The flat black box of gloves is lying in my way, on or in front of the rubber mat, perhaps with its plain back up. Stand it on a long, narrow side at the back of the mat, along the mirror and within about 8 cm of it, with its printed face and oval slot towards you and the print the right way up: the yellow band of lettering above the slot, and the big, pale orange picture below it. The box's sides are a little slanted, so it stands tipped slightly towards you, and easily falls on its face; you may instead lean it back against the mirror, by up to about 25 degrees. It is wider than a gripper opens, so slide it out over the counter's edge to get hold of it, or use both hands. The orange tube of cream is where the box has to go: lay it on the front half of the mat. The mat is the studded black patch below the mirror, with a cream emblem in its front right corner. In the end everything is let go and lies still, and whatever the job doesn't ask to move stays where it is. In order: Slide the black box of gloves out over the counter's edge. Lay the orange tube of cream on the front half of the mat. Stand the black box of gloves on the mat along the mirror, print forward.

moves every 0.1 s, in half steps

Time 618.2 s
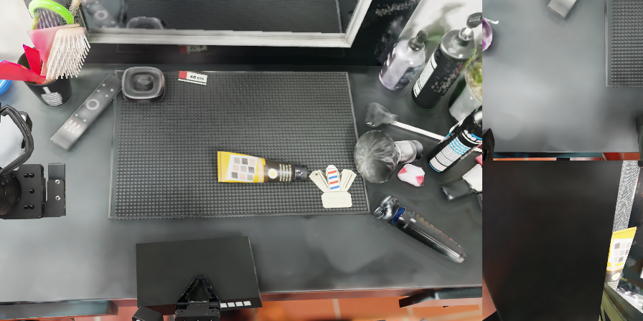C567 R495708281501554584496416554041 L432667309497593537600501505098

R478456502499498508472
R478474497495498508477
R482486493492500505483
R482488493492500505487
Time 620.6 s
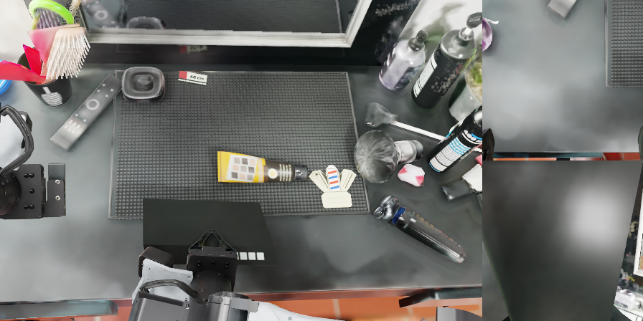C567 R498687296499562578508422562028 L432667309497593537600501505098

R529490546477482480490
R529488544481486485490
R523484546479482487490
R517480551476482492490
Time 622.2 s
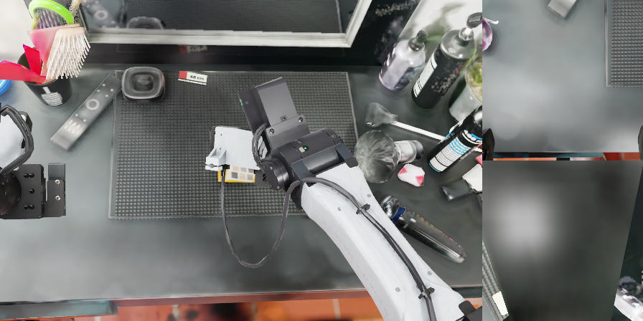C567 R524679335505587549503451587028 L432667309497593537600501505098

R508512553482484501490
R506512553482484503490
R508512559482484503490
R517514575480486503490
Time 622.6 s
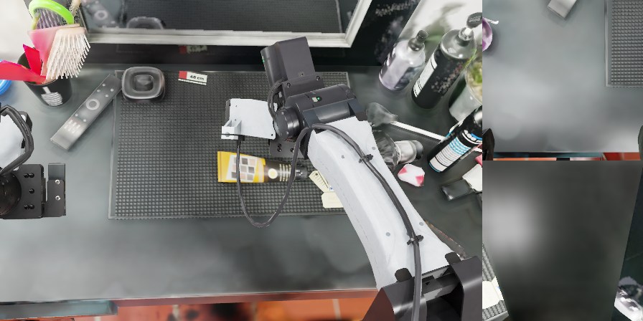C567 R529679344507591541502459591028 L432667309497593537600501505098

R510514555484486503490
R506518557484486505490
R506518563484486505490
R511520577484488505490
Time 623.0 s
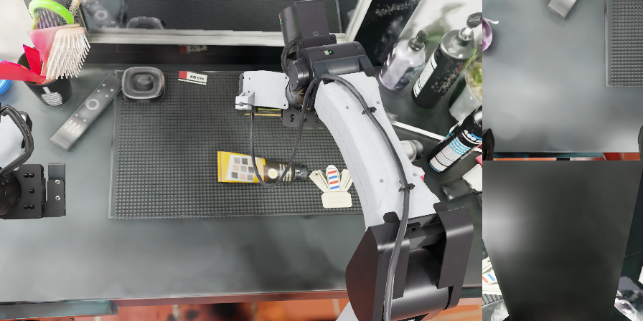C567 R534679355508593534502465594028 L432667309497593537600501505098

R507532579484488505490
R496538582486486505490
R489540577487486507490
R483542569489488507490
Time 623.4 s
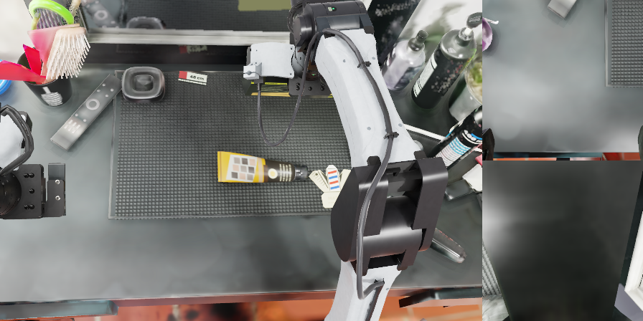C567 R537682368509595529501471596028 L432667309497593537600501505098

R482540557491488507490
R481536549491490507490
R481536539491490507490
R482532529493490508490
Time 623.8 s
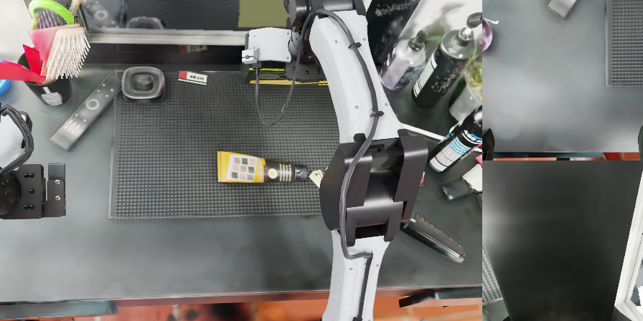C567 R537684376509596528500472596028 L432667309497593537600501505098

R484534523493490510490
R485534517491490509490
R485536517491490509490
R483538515491490507490
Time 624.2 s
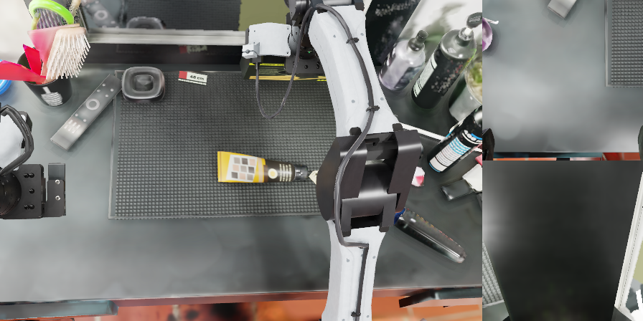C567 R537686378509596528500472596028 L432667309497593537600501505098

R483538515491490507490
R483538515491490507490
R483534513491490507490
R483532507491490507490
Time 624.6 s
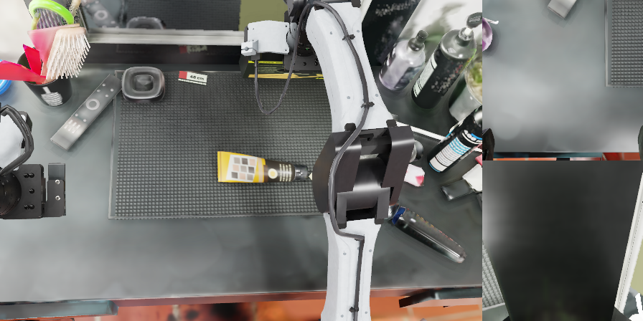C567 R536687381509596527500473596028 L432667309497593537600501505098

R484528503493492508490
R484526501493492510490
R484526501493492508490
R484526501493492508490
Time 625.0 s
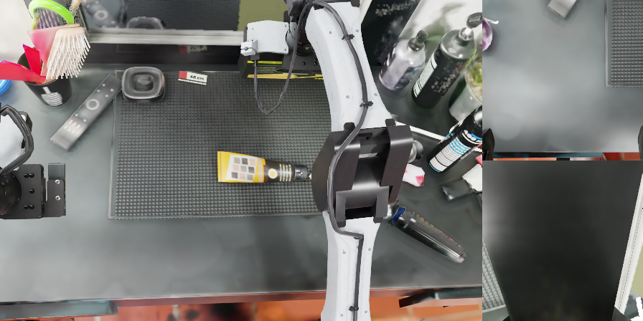C567 R536688381507596526499474597028 L432667309497593537600501505098

R488524501493492508490
R490516499496494506490
R494506500
hold
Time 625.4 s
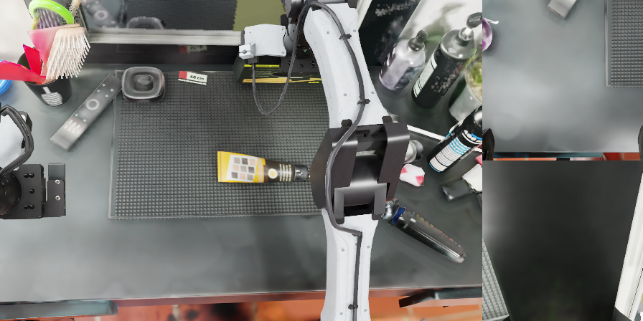C567 R535691381504597524497476597028 L432667309497593537600501505098

hold
hold
hold
R502514500496500498490
R502528498494500498490
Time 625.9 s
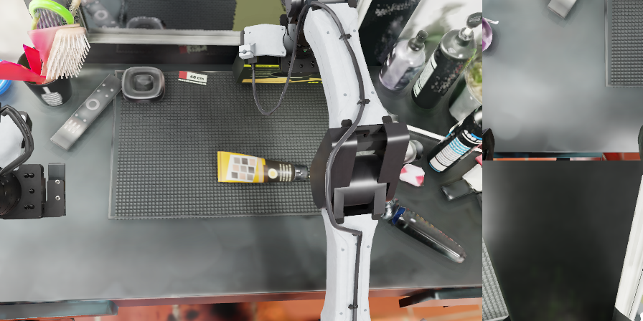C567 R534691381504597523497477597028 L432667309497593537600501505098

R502538498492500497490
R502542496490500497490
R502542496490500497490
R502538496492502497490
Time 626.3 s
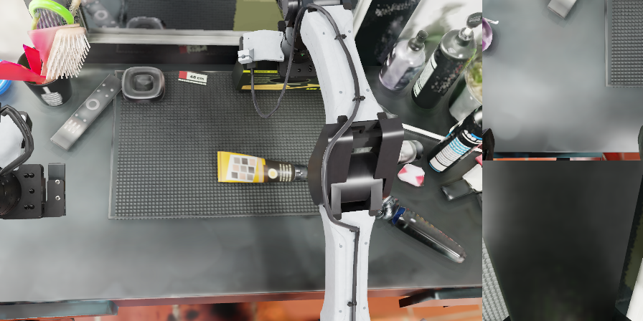C567 R534697381504598519497481598028 L432667309497593537600501505098

R502530498494502498490
R502528496494502498490
R502526498494502498504
R502526496
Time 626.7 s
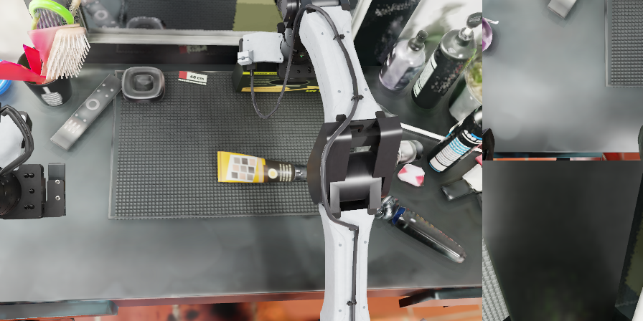C567 R534698381504598519497481598028 L432667309497593537600501505098

R502524496494502498507
R502522496
R502522496494502498514
R502522496
